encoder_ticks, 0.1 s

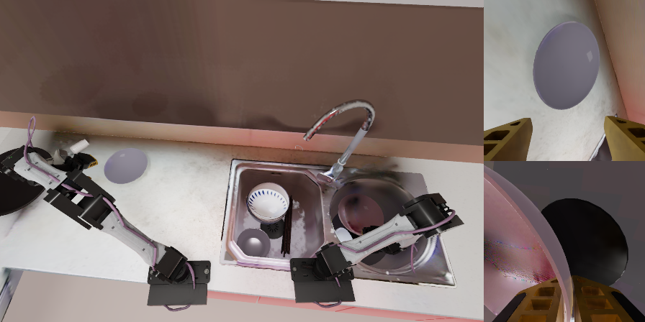R joints -72 136 43 12 -27 20, 160 -483 48, 47 1 -88, -88 1 -47, 5. L joints 59 130 120 -81 40 9, 317 548 349, 54 -35 -77, 58 -51 64, 60. Camera -169 27 1145, 54 -1 -84, -2 -100 -1
1229,3600,2540,2180,1741,2279,5,2720,3531,3414,1124,2502,2147,60

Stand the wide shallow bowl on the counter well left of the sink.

1229,3553,2532,2139,1746,2277,0,2720,3532,3416,1121,2497,2147,60
